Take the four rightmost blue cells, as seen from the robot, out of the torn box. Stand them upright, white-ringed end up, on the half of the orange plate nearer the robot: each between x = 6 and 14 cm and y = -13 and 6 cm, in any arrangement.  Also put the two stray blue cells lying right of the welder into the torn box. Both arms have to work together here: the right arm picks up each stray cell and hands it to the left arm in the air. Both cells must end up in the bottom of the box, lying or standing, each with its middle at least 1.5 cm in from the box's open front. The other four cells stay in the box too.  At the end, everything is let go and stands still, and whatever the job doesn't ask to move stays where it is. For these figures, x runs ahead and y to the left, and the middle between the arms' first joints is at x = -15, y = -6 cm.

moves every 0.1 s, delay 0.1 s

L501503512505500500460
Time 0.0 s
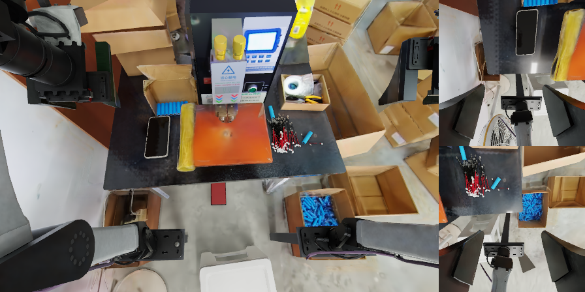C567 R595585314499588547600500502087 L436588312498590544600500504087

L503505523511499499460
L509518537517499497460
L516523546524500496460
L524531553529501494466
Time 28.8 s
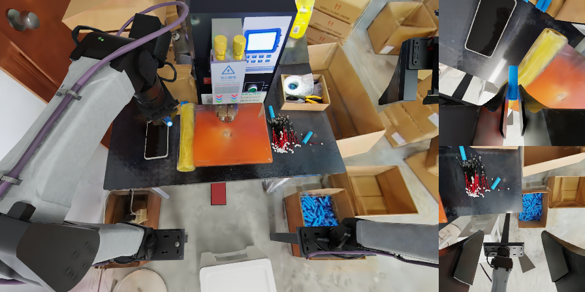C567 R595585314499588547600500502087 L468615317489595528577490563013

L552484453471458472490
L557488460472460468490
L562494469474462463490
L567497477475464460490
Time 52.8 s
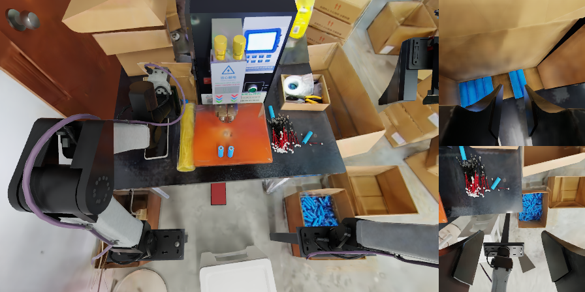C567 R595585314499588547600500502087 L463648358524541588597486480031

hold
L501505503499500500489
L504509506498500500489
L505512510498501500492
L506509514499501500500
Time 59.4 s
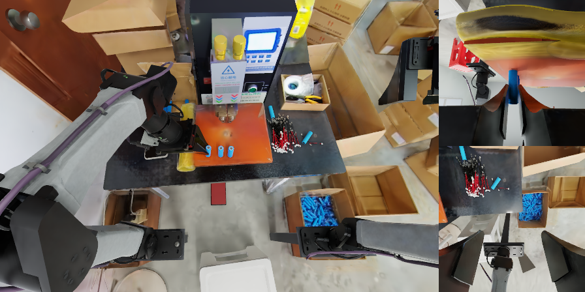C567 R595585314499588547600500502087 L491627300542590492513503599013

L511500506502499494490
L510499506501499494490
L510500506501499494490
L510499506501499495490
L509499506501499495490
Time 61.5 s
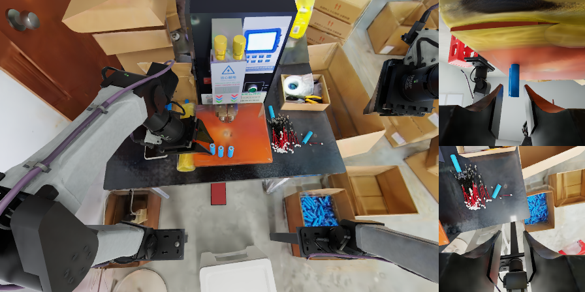C567 R587604316513585552598497481031 L493622301544590493518500598031

R480553533526541499500 L439491494511533535500
R478554533526539499500 L435496498513537538500
R476556531525536499500 L434497502515540538500
R483556529519527498500 L438498511518542535500
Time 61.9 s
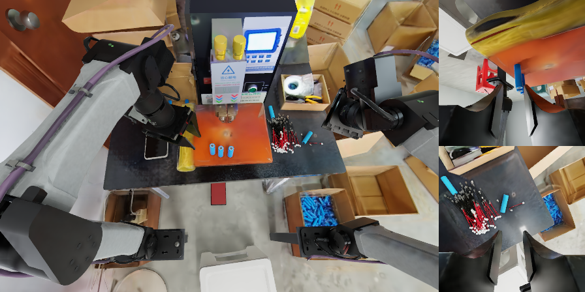C567 R577627320531577556589498454031 L480618304517598499548492587031

R491555525514520498500 L443497519520544533500
R502540517509513498500 L450498529523546528500
R508528511506508497500 L456495540528548524500
R508512508505505498500 L461494549532549520500
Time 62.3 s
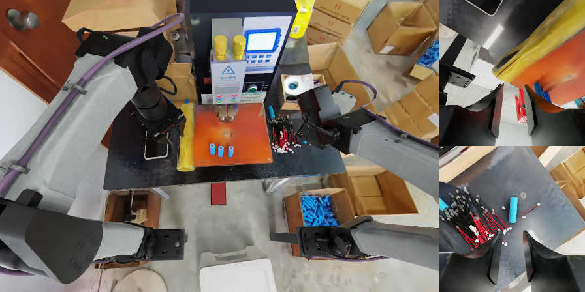C567 R574644323539574554582497444031 L470618307500599511578494562031

R506504506505504498500 L463493551534548518500
R507501505504503497500 L470493557538546515500
R508501503503503497500 L477493563541543511500
R508502501502503497500 L488496568544540505500
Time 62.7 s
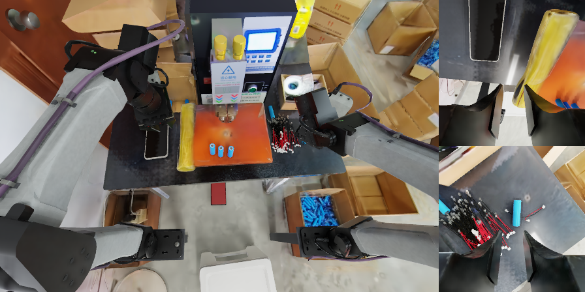C567 R573645324539573556582500443031 L461622320502592539599492515031

R508502500501503496500 L497496572547537500500
R507501500501503497500 L504499573548534495500
R506501500501503498500 L507498574549531492500
R504501500 L509498572547524490500
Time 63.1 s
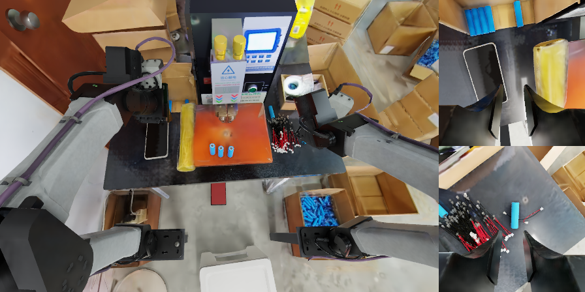C567 R575645324542571556581499441031 L460632334524576561597485481031

R502502500 L509501569544518491500
L512504561538510491500
L512501555534504492500
L510497548530500493500
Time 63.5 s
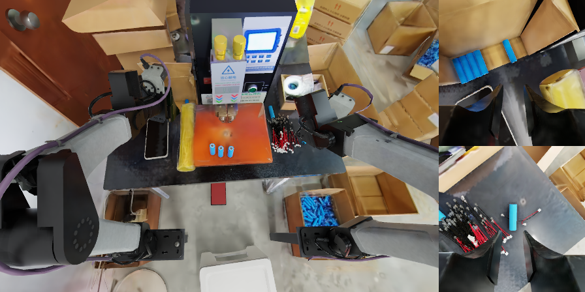C567 R576646325543571556580498440031 L464644347540556573592480465031

L508497541526497493500
L507496529519498495500
L506497520514499496500
L503490515512499498500
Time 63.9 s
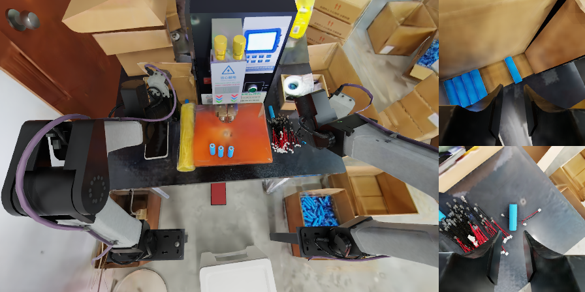C567 R576646325543571556580499440031 L466650354541545579591479464031

L501487511510499499500
L500487509509499500500
L500488508508499500500
L499489507507499500500
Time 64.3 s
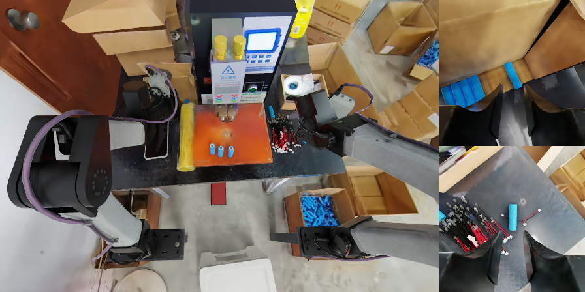C567 R576646325543571556580499440031 L467649355542542580591479464031

L499490506507499500500
L499491506506499500500
L499492505505499501500
L499494504504499501500
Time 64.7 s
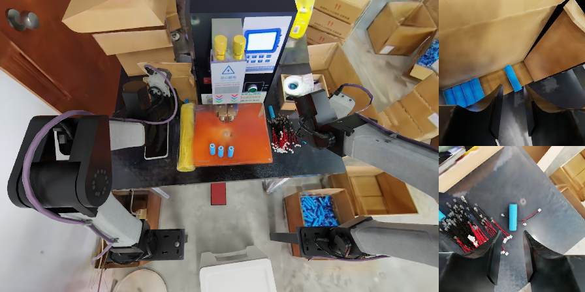C567 R576646325543571556580499440031 L467648357542539582591480463031

L499497503
L498499501
L497500501
L498501500
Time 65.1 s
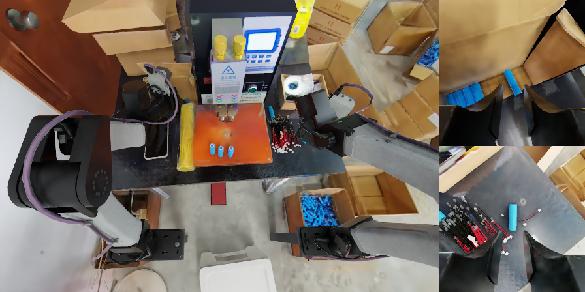C567 R576646325543571556580499440031 L467647357542537583591481462031

L498501500
L498501500
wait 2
R499502503500499500491 L500504504499500500500
R499504506501499501491 L502508508
R502510509502500501495 L504511510497501500500
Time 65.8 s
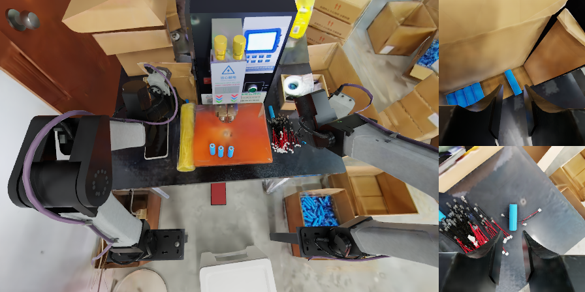C567 R576646325543571556580499440025 L467647357542537583591481463031

R504516510 L505509513
R503519507 L507504514500502500500
R501518506 L508504511499502500500
R498515505501498501500 L508506508
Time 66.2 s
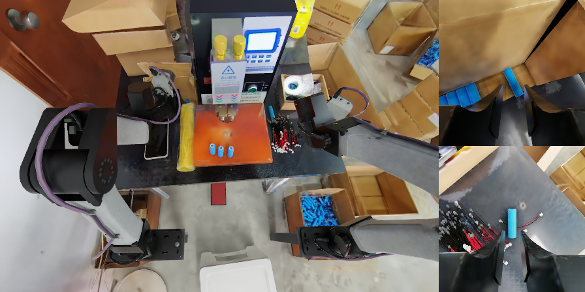C567 R577651326544571555579499438022 L469652358543541581590480463031

R498514504 L507506507499502500500
R498512502500498500500 L504505506
R499511500499498500500 L503503505499501500500
R498506501 L500500505
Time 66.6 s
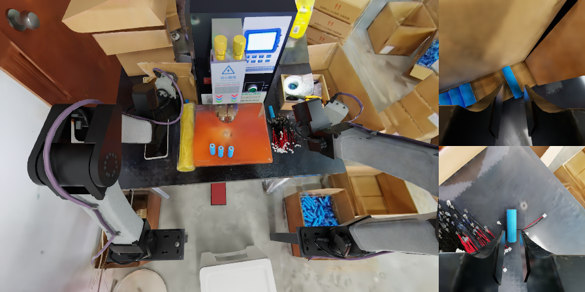C567 R578656326544571555579499438022 L470655358543543580590479463031

R498503501 L497500504
R498501501 L495500504499499499500
L494501504
L496501503
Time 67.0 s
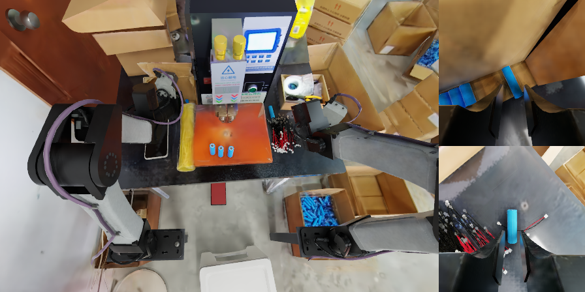C567 R577657326544571555579499439022 L470656358543543580590479463031

L496502503
L497502503
L497502503
L496502503
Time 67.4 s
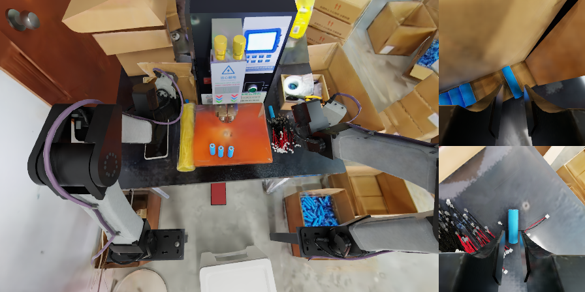C567 R577657326543571556580499440022 L470656358543543580590479463031

L497502503
L497502503
L497502503
L497501502
